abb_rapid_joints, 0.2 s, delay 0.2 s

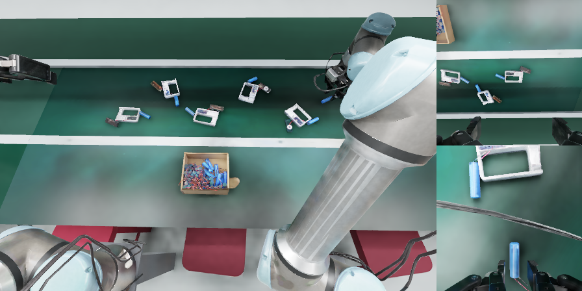R joints 68 -55 90 -125 -90 38, 664 -432 29, 0 0 -100, 87 50 0, 32. L joints 73 -127 112 -103 -82 -15, 370 369 424, 47 0 -88, -1 100 0, 87. Camera 79 -25 766, 42 4 -91, 5 -100 -2
T_ROB_R: MoveAbsJ [67.8,-55.0,90.4,-125.5,-90.2,38.2], vmax, fine, tool0;
T_ROB_R: g_MoveTo 31.7;
T_ROB_L: MoveAbsJ [73.2,-126.6,112.4,-102.9,-82.4,-15.1], vmax, fine, tool0;
T_ROB_L: g_MoveTo 87.5;

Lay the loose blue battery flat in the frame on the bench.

T_ROB_R: MoveAbsJ [67.9,-53.4,91.7,-128.2,-89.8,38.8], vmax, fine, tool0;
T_ROB_R: g_MoveTo 0.0;
